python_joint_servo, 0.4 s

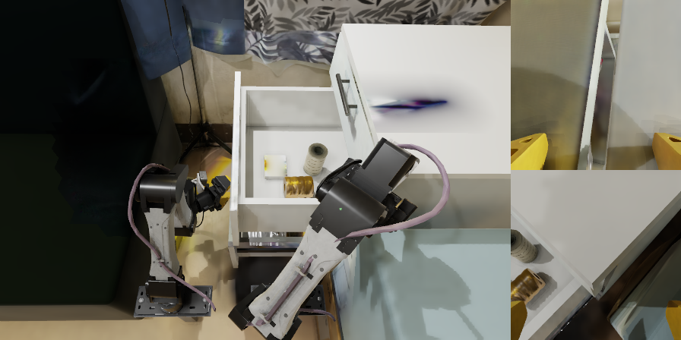R joints -43 60 102 -86 3 2, 142 -304 644, 50 -52 -70, -72 -70 1, 93. L joints -3 127 26 80 47 -74, 360 19 266, 59 -77 -25, 13 -21 97, 70. Camera -149 -45 1164, 55 -3 -84, -1 -100 2
right.servo_j([-0.752, 1.045, 1.777, -1.507, 0.049, 0.030])
right.gripper.move(0.093)
left.servo_j([-0.055, 2.219, 0.460, 1.393, 0.822, -1.283])
left.gripper.move(0.070)

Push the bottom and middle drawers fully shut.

right.gripper.move(0.094)
left.servo_j([-0.398, 2.286, 0.604, 1.421, 0.829, -1.386])
